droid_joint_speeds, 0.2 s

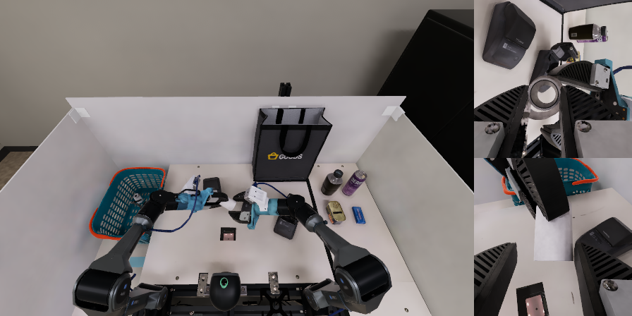R joints 19 83 -50 80 50 -103, 279 6 347, 21 88 -43, 97 -26 -4, 54. L joints -11 80 -55 -68 57 16, 296 50 360, 28 -83 -48, 1 -50 87, 26. Camera -78 -1 1063, 64 -1 -76, -1 -100 0

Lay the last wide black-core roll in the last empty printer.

[0.11, 0.09, -0.16, -0.10, -0.06, 0.14, 0.45, 0.01, 0.00, 0.00, 0.00, 0.01, 0.00, 1.00]
